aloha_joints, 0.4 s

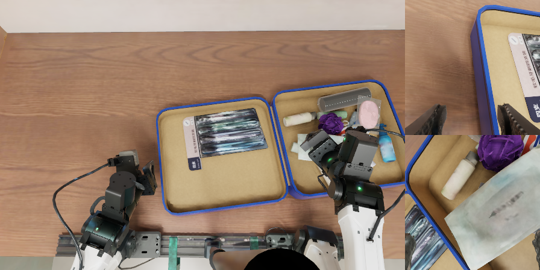R joints -11 51 36 -36 -4 34, 254 -294 166, 63 -8 -77, -56 -73 -39, 94. L joints -20 23 10 -25 -7 -24, 214 201 106, 78 -13 -61, 3 -97 25, 40. Camera 18 16 914, 34 2 -94, 1 -100 -2
[-0.342, 0.398, 0.173, -0.435, -0.116, -0.423, 0.42, -0.197, 0.883, 0.623, -0.621, -0.064, 0.593, 1.00]

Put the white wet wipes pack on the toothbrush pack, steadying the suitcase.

[-0.412, 0.555, 0.263, -0.467, -0.140, -0.566, 0.42, -0.213, 1.136, 0.883, -0.815, -0.020, 0.859, 1.00]
